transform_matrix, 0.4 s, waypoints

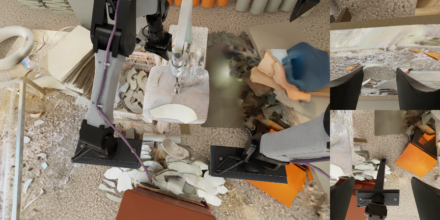R 272 -274 817, 46 2 -89, -2 -100 -3, 85. L 464 72 462, -1 -5 -100, 98 -20 0, 48. Camera -75 0 1073, 38 9 -92, 9 -99 -5
right matrix: 0.887 -0.017 0.462 0.272 -0.028 -0.999 0.016 -0.274 0.461 -0.027 -0.887 0.817; gripper: 0.085
left matrix: 0.203 0.979 -0.007 0.464 0.978 -0.204 -0.054 0.072 -0.054 0.004 -0.999 0.462; gripper: 0.048

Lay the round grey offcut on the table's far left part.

right matrix: 0.885 -0.020 0.465 0.272 -0.031 -0.999 0.015 -0.274 0.465 -0.028 -0.885 0.817; gripper: 0.086
left matrix: 0.197 0.980 0.037 0.476 0.978 -0.194 -0.073 0.068 -0.064 0.050 -0.997 0.473; gripper: 0.040
